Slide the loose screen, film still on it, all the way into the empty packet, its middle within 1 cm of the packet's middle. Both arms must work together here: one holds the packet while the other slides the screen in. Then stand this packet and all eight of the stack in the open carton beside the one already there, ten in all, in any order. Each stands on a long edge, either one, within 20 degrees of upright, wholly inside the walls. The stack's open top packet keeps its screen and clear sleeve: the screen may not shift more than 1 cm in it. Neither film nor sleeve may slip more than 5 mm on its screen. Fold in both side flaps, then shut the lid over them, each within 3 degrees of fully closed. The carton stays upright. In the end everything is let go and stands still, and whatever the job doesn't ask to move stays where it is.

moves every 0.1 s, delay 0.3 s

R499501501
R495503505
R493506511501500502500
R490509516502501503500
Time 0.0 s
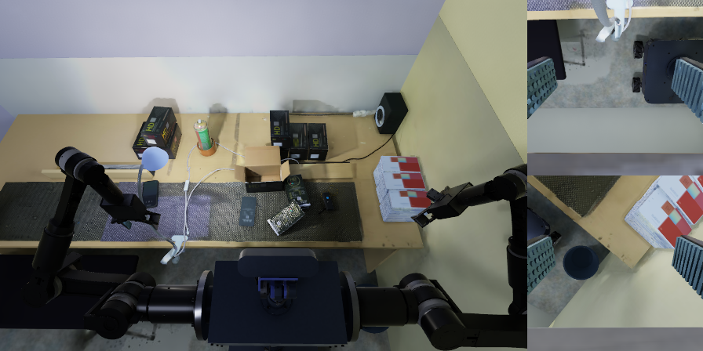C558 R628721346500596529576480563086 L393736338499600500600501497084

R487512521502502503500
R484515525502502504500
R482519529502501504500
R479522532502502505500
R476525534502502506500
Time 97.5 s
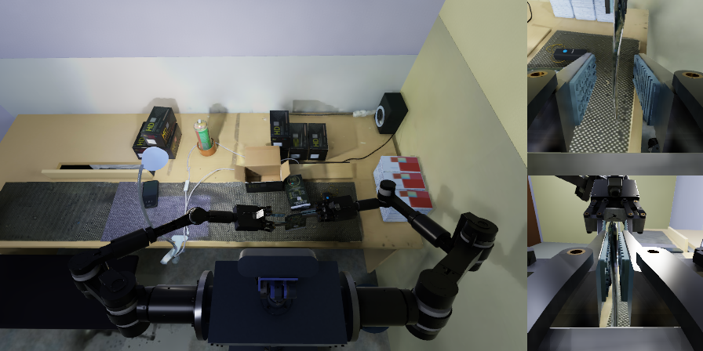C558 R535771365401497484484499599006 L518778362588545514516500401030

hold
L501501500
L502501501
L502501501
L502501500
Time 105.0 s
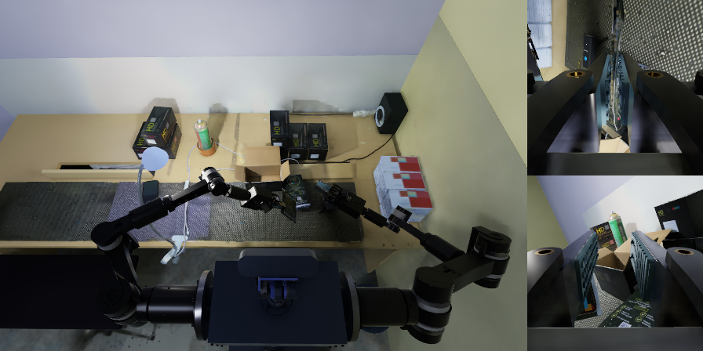C558 R556779405418492556551535579027 L516781380563576517426565482006

R503503512495506502500 L497500506508510508500
R502503510497504502500 L499499504506507506500
R502502510497504502500 L498499504506507506500
R503503512495506502500 L497499507507510508500
R503502509496505502500 L498499505505508506500
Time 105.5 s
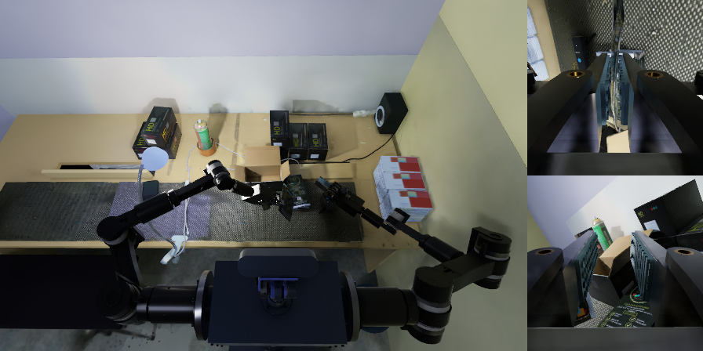C558 R558780411424493565556543571027 L515781382556581518418557502006

R503502509496505502500 L498499505505508506500
R503503512494506502500 L496499507507510508500
R502502509495504502500 L497499505505507506500
R503502510496504502500 L496499505504508506500
R504503513495505503500 L495498508506511507500
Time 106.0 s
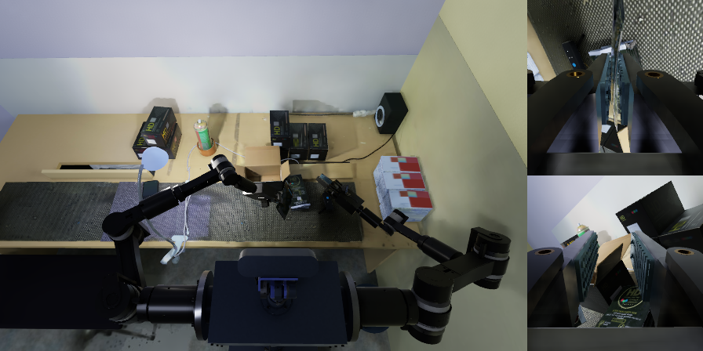C558 R560781417431497573561551560027 L513780386548586519413544523006

R502502509496504502500 L497498506504508505500
R502502509496504502500 L495498506504509506500
R503502512494505503500 L493496508505512508500
R502502509496504502500 L495497506503508505500
R502502509496504502500 L495497507503509505500
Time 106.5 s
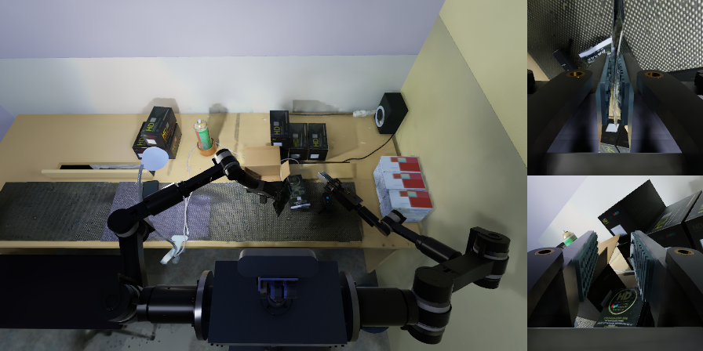C558 R563783422437500578564557551027 L511780389542589519414531541006

R503503512494505503500 L492496509504512506500
R503501510496504503500 L494496507502509505500
R503501510496504503500 L494496507502509504500
R503503512494505503500 L492496508502511504500
R503502512494504503500 L492496508502510504500
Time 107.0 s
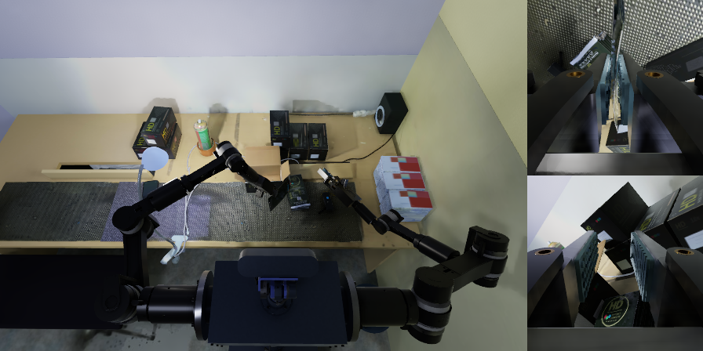C558 R564784427443504582565564541027 L508778393536592518421520558006

R503502512494504503500 L492496508502510504500
R504502513494505504500 L491495509502511504500
R503502512494505504500 L492495509501510503500
R503503512494504504500 L493496508501509502500
R504503513494504504500 L492496508501509502500
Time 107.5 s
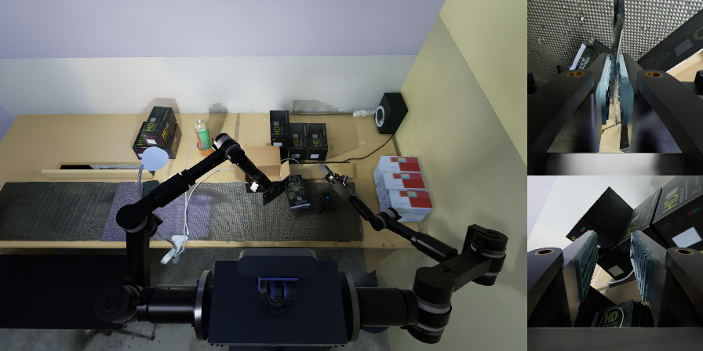C558 R566785434451510587563572528027 L503776398532594515434511575006

R504502513493504504500 L491496509501509502500
R502501509495503503500 L494497506501506501500
R501500506498502501500 L495497506501506501500
R501501505497502501500 L493496509501509501500
R502501506497502502500 L491496510501509501500
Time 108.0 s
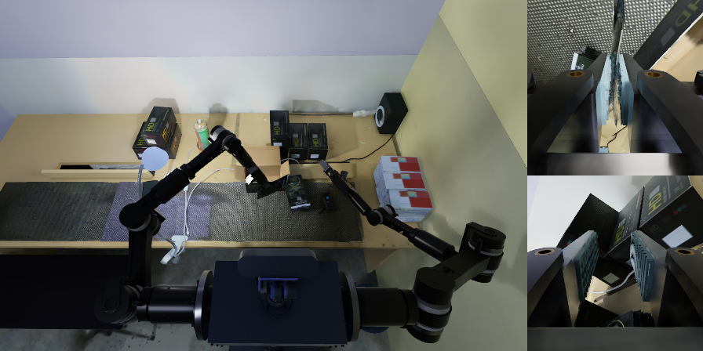C558 R568786439456516589560579516027 L499774402530595512447507585006

R501500504 L495498506500505501500
L495498506501505500500
L494497509502508500500
L492497511501509501500
L494498508500505500500
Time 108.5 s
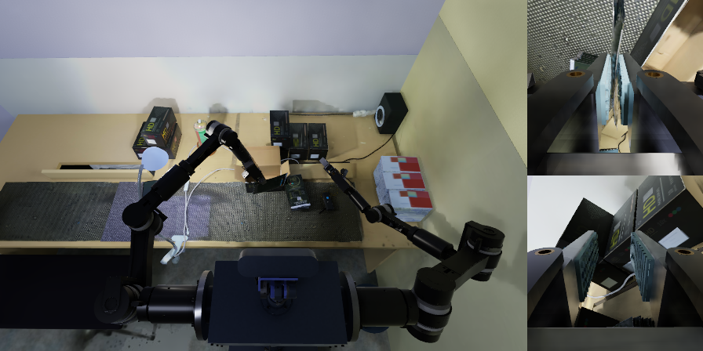C558 R568787442458518589559580512027 L496772406530595509460504592006

L496499507501505500500
L495499510502508500500
L494499512502508499500
L496499509502505499500
L496500509502504500500
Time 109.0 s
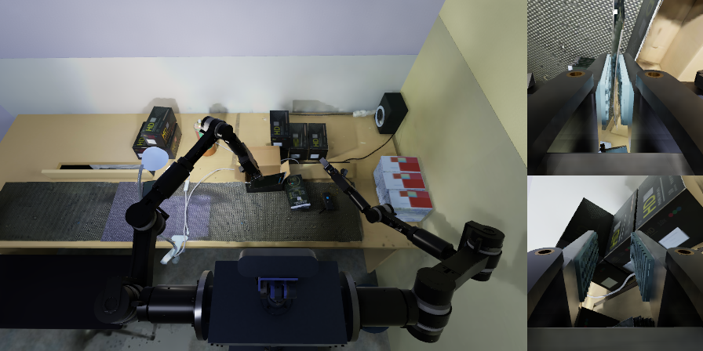C558 R568787442458518589559580512027 L492771412531595508473501596006

L497501510502505500500
L498501510502504500500
L498501509502504499500
L498501508502504499500
L498502507502503500500
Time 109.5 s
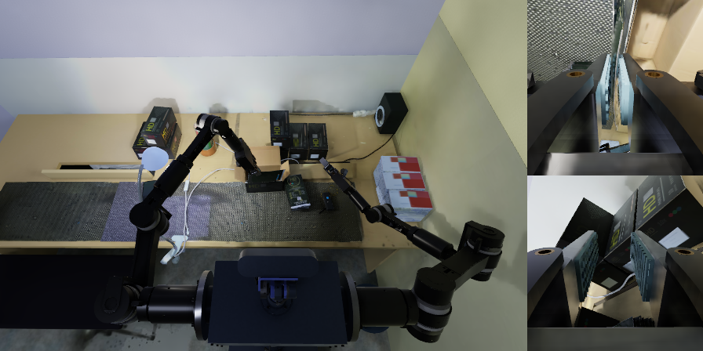C558 R568787442458518589559580512027 L490771417532594508483497598006

L499501504
L499501504501501500500
L499501505501502500500
L500501505501502499500
L500501504501502499500
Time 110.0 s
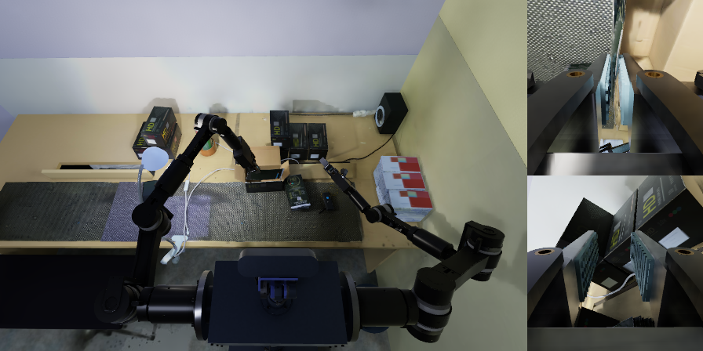C558 R568787442458518589559580512027 L490771419533594509488495599006

L499501504
L499501504501501500500
L500501504
L500501503501502500500
L500501503
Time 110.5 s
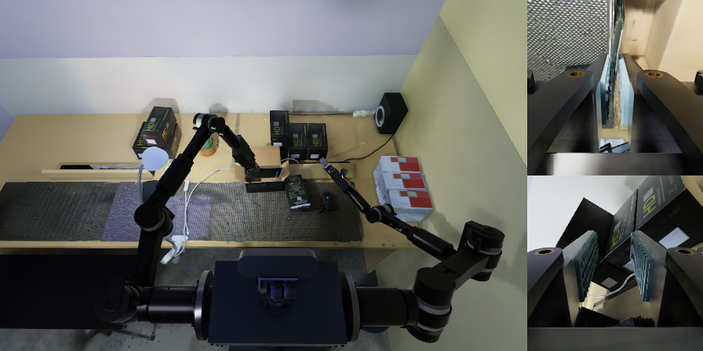C558 R568787442458518589559580512027 L489772422534593510491493599006

L500501503
L500501502501501500500
L500500502
L500500502
L499501502501501500500
